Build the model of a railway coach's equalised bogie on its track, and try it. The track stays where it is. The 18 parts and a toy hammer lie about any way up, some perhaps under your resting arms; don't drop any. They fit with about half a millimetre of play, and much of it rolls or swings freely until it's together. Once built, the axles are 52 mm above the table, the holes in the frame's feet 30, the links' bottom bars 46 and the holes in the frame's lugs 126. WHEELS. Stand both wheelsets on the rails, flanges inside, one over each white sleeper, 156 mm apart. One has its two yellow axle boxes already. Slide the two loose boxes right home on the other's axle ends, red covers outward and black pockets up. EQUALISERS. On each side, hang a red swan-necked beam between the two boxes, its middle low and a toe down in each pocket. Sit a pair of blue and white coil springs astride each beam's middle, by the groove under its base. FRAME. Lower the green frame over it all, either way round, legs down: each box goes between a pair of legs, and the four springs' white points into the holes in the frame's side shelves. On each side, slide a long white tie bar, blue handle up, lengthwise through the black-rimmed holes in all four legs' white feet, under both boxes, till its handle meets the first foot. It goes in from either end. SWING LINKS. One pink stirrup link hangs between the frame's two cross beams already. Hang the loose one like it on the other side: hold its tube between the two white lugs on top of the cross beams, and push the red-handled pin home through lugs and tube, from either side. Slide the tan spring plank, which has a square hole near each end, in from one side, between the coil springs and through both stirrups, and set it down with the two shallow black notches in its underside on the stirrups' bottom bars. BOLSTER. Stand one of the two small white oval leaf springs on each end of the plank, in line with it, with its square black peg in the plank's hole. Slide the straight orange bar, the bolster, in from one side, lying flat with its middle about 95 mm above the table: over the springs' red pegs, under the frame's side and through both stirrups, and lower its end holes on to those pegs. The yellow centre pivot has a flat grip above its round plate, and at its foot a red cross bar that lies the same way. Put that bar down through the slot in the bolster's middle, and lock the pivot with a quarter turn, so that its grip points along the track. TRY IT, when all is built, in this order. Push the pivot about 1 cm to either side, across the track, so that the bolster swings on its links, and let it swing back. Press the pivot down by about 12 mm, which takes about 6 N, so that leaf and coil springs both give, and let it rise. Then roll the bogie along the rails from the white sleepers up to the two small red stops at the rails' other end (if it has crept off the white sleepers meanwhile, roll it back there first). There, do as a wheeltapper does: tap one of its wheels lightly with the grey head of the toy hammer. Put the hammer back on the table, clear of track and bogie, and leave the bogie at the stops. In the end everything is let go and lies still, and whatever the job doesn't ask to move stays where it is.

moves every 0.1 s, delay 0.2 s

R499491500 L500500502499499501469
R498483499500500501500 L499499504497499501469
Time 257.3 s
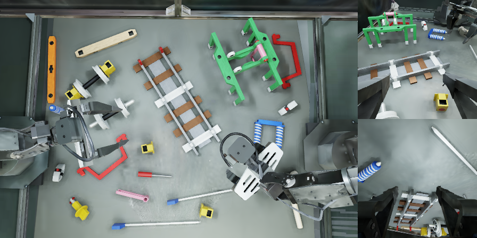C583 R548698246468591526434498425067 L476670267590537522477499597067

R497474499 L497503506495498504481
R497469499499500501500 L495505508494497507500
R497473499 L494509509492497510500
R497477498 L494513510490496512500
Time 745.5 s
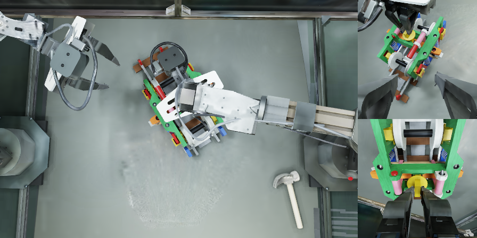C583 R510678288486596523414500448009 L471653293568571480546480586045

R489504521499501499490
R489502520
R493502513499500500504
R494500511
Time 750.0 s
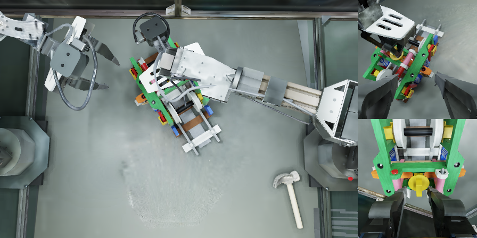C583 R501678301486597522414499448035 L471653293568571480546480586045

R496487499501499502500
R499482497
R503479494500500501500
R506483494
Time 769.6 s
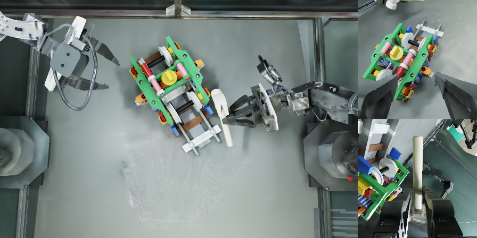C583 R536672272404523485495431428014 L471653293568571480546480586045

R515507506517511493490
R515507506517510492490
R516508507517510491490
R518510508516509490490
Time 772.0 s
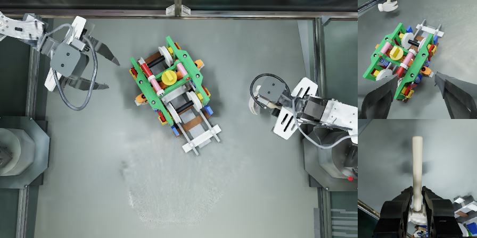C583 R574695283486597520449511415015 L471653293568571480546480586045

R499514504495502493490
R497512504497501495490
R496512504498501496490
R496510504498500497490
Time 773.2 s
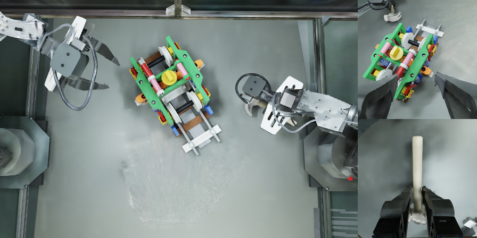C583 R575705283499599512449509414015 L471653293568571480546480586045

R500503502
R500503502
R500503502
R499501502
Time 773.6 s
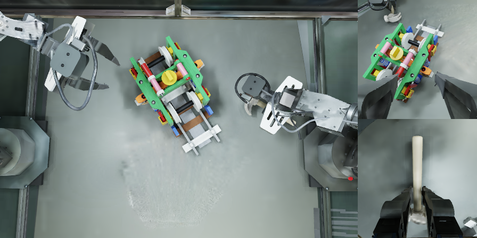C583 R575706284499599512449509414015 L471653293568571480546480586045

R498500502
R498499502
hold
hold
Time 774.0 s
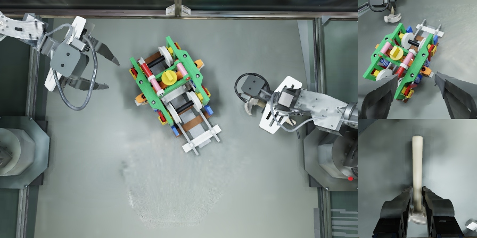C583 R575706284500599511449510415015 L471653293568571480546480586045

hold
hold
R500502501500499499490
R500504501
R500504501
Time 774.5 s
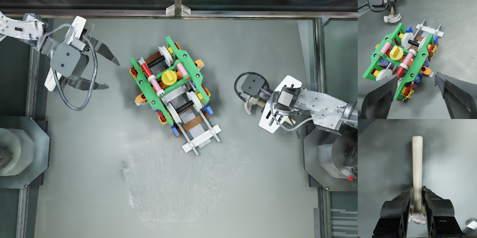C583 R575707284501599511449510415015 L471653293568571480546480586045

R499504501
R500505500
R500505500
R501504499
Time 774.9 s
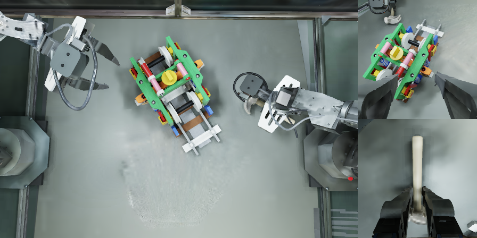C583 R574708285501599512449510414015 L471653293568571480546480586045

R502504498
R503503498
R503502498
R503502498
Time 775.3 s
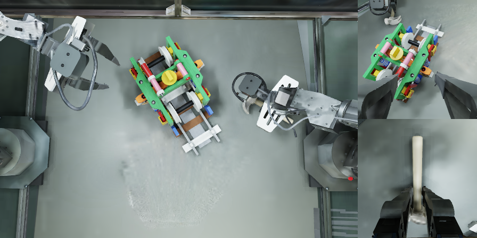C583 R574708285500599512449510414015 L471653293568571480546480586045

R502502498
R503502498
R503501498
R502501498
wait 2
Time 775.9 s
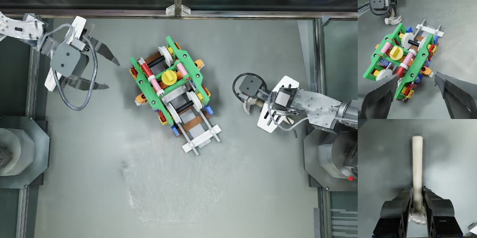C583 R574709285501599511449510414015 L471653293568571480546480586045

hold
R500500500500501500514
R499499500500500500513
R500500500500500500511
hold
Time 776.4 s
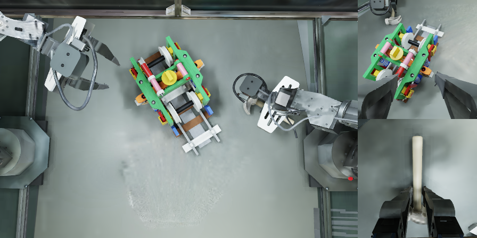C583 R575709284501599511449510415025 L471653293568571480546480586045

hold
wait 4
R495493500501499501500
R491486501501499502500
R491477500
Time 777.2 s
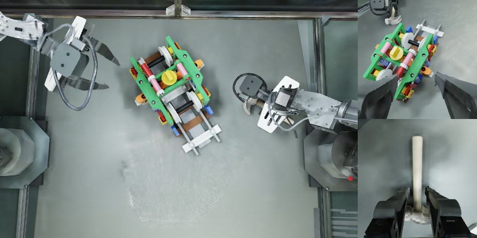C583 R575709284501599511449510415027 L471653293568571480546480586045

R493472499
R497469498
R498467498
R500470498500499500500
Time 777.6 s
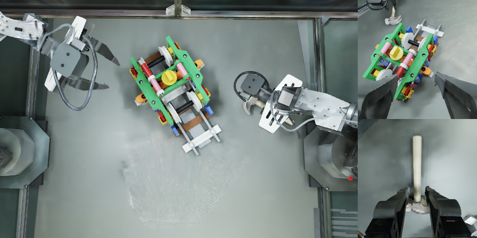C583 R574701284500599512449511415027 L471653293568571480546480586045

R500473498499500499500
R499479499
R497483500
R496489501
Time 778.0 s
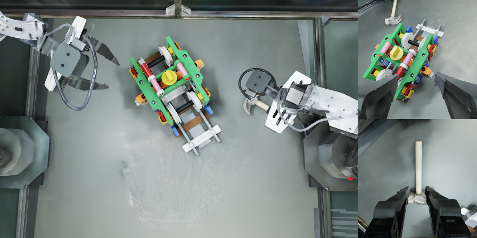C583 R576692283502599511448511415027 L471653293568571480546480586045

R495493501
R495495501
R495495502
R495496501
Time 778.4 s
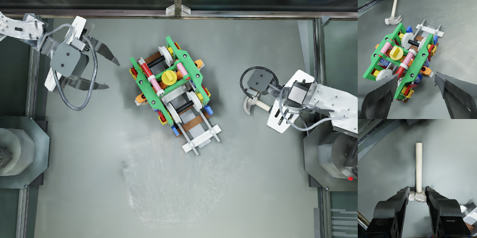C583 R576691283503599511448511415027 L471653293568571480546480586045

R496497501
R497498501
R498498500
R498498501
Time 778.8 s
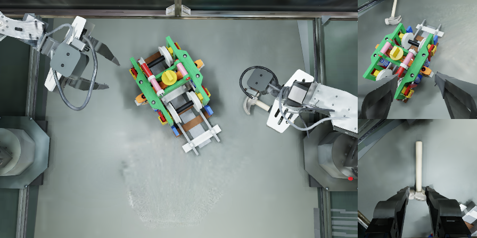C583 R575690283502599511449510415027 L471653293568571480546480586045

hold
hold
hold
hold
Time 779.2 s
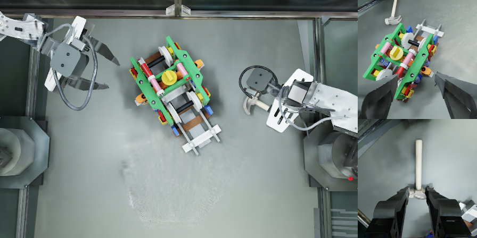C583 R574690283501599511449510415027 L471653293568571480546480586045

hold
hold
hold
hold
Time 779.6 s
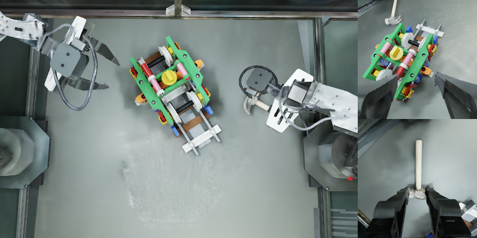C583 R574690283501599511449510415027 L471653293568571480546480586045

hold
hold
hold
hold
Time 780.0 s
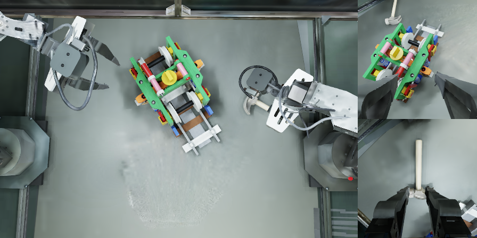C583 R574690283501599511449510415027 L471653293568571480546480586045

hold
hold
hold
hold
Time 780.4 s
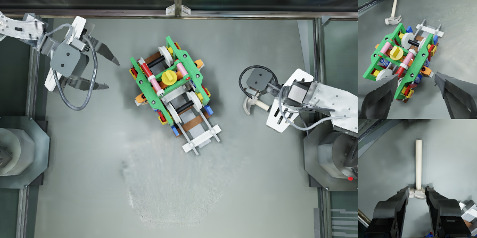C583 R574690283501599511449510415027 L471653293568571480546480586045

done
